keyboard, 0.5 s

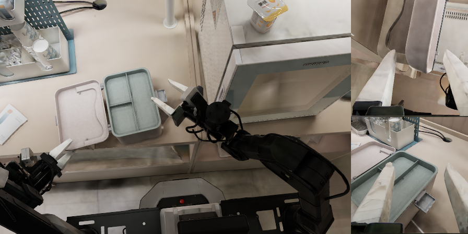R -34 772 339, -78 12 61, 61 -1 79, 57. L -329 923 213, 56 24 79, 9 -97 23, 58. Camera 1018, 0 95 32, 100 0 0

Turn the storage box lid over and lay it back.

L> a8 r4 s12 q3
